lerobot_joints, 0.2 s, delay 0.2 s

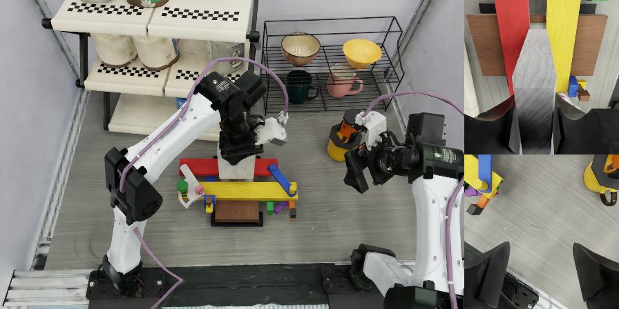R joints -14 56 65 -69 -30 -40, 209 -286 225, 55 38 -74, 57 -82 0, 75. L joints -46 116 124 -85 12 45, 270 11 207, -1 -31 -95, -100 2 0, 28. Camera -193 21 953, 53 0 -85, -2 -100 -1
{"right_j1.pos": -14.2, "right_j2.pos": 55.6, "right_j3.pos": 65.1, "right_j4.pos": -69.5, "right_j5.pos": -29.7, "right_j6.pos": -40.4, "right_grip.pos": 73, "left_j1.pos": -46.1, "left_j2.pos": 115.6, "left_j3.pos": 123.6, "left_j4.pos": -84.9, "left_j5.pos": 12.4, "left_j6.pos": 44.6, "left_grip.pos": 27}

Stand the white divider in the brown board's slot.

{"right_j1.pos": -14.2, "right_j2.pos": 55.6, "right_j3.pos": 65.1, "right_j4.pos": -69.5, "right_j5.pos": -29.7, "right_j6.pos": -40.4, "right_grip.pos": 73, "left_j1.pos": -46.1, "left_j2.pos": 113.8, "left_j3.pos": 118.6, "left_j4.pos": -81.3, "left_j5.pos": 12.5, "left_j6.pos": 45.1, "left_grip.pos": 0}
